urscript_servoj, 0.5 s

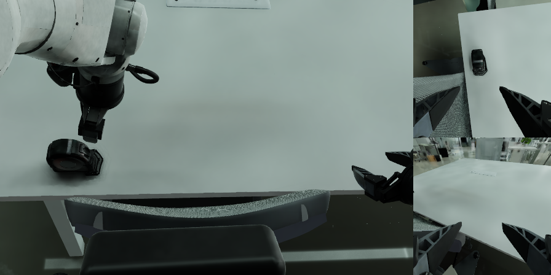R joints -109 -69 137 -114 -7 39 74, 352 -396 143, 73 33 -60, 39 -92 -2, 80. L joints 137 92 -107 -89 103 -19 47, 437 129 176, 2 18 -98, 99 -15 0, 79. Camera -7 12 856, 51 -10 -85, -6 -99 8
servoj([-1.8945, -1.2035, 2.3927, -1.9853, -0.1243, 0.6762, 1.2832]) # right
rq_move(0) # right
servoj([2.3863, 1.6033, -1.8698, -1.5517, 1.7944, -0.3359, 0.8237]) # left
rq_move(1) # left

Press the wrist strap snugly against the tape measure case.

halt
